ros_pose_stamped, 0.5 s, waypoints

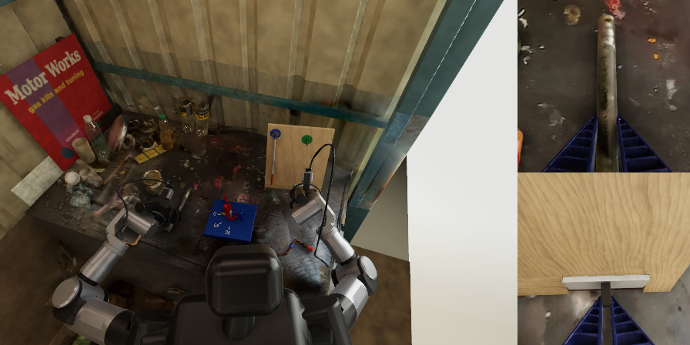R 584 -292 31, 78 -14 -62, -18 -98 0, 10. L 515 273 16, 60 -22 -77, -34 -94 0, 22. Camera -115 -40 1040, 63 -4 -78, -6 -100 0
right_pose: {position: {x: 0.5843, y: -0.2923, z: 0.0308}, orientation: {x: 0.895, y: -0.081, z: 0.437, w: 0.038}}
right_gripper: {position: 0.0100}
left_pose: {position: {x: 0.5148, y: 0.2731, z: 0.0156}, orientation: {x: 0.926, y: -0.162, z: 0.336, w: 0.060}}
left_gripper: {position: 0.0221}

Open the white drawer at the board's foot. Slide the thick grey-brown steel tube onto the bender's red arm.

right_pose: {position: {x: 0.5749, y: -0.2916, z: 0.0308}, orientation: {x: 0.895, y: -0.079, z: 0.437, w: 0.041}}
right_gripper: {position: 0.0000}
left_pose: {position: {x: 0.5167, y: 0.2708, z: 0.0497}, orientation: {x: 0.925, y: -0.161, z: 0.339, w: 0.060}}
left_gripper: {position: 0.0000}
